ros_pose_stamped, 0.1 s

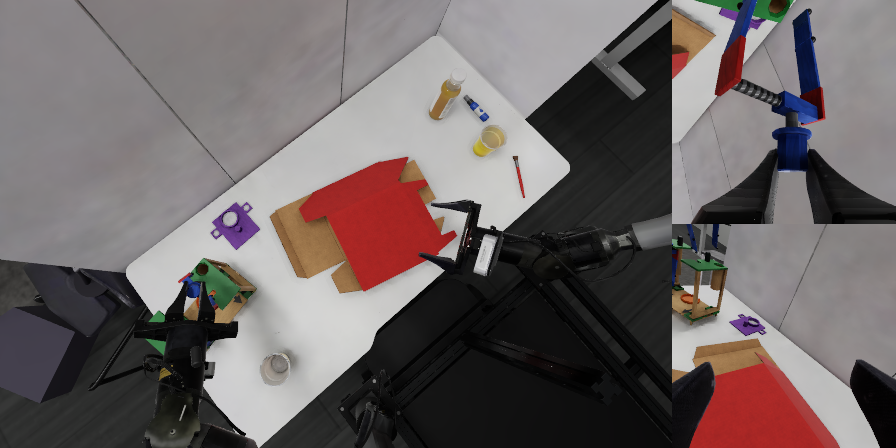R 252 -33 273, 79 58 -18, 60 -71 36, 100. L 426 383 371, 75 -37 -54, 61 69 38, 19. Camera 280 197 948, 15 -13 -98, -62 -78 1
right_pose: {position: {x: 0.2518, y: -0.0329, z: 0.2733}, orientation: {x: -0.671, y: -0.371, z: -0.636, w: 0.084}}
right_gripper: {position: 0.0996}
left_pose: {position: {x: 0.4258, y: 0.3832, z: 0.3706}, orientation: {x: 0.392, y: 0.787, z: 0.005, w: 0.477}}
left_gripper: {position: 0.0194}

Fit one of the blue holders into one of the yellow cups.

right_pose: {position: {x: 0.2518, y: -0.0326, z: 0.2732}, orientation: {x: -0.671, y: -0.371, z: -0.637, w: 0.083}}
left_pose: {position: {x: 0.4145, y: 0.3375, z: 0.3808}, orientation: {x: 0.438, y: 0.756, z: -0.011, w: 0.486}}
left_gripper: {position: 0.0000}
